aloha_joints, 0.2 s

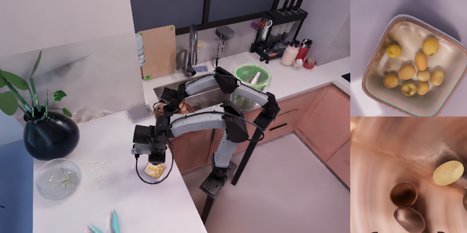R joints 34 157 124 -35 0 45, 492 78 -80, 31 21 -93, -15 -95 -27, 31. L joints 38 85 68 -61 0 -4, 233 433 133, 15 12 -98, 68 -74 2, 29. Camera -139 727 969, 43 -49 -76, -75 -66 0
[0.669, 1.490, 1.178, -1.065, 0.008, -0.074, 0.30, 0.586, 2.737, 2.161, -0.610, -0.007, 0.781, 0.32]

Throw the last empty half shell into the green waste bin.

[0.669, 1.490, 1.178, -1.065, 0.008, -0.074, 0.30, 0.585, 2.741, 2.162, -0.602, -0.003, 0.783, 0.32]
